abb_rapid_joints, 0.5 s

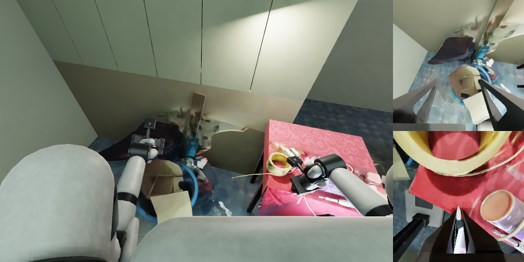R joints 9 44 -4 -103 20 67 -17, 399 -346 13, 15 4 -99, 24 -97 0, 13. L joints 6 15 0 -98 0 40 -1, 589 280 93, 74 12 -66, -3 -98 -21, 89. Torso joints 670. Base. Camera 64 61 712, 69 0 -72, 0 -100 0
T_ROB_R: MoveAbsJ [9.1,44.4,-4.5,-103.1,20.1,66.7,-16.8], vmax, fine, tool0;
T_ROB_R: g_MoveTo 12.5;
T_ROB_L: MoveAbsJ [6.0,15.2,-0.1,-97.9,-0.2,40.0,-1.0], vmax, fine, tool0;
T_ROB_L: g_MoveTo 88.9;
Set_torso [669.6];
Set_base [0.0,0.0,0.0];

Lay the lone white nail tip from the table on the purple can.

T_ROB_R: MoveAbsJ [9.4,44.7,-4.2,-103.7,20.3,66.9,-16.7], vmax, fine, tool0;
T_ROB_R: g_MoveTo 0.0;
Set_base [-0.3,-0.1,0.0];
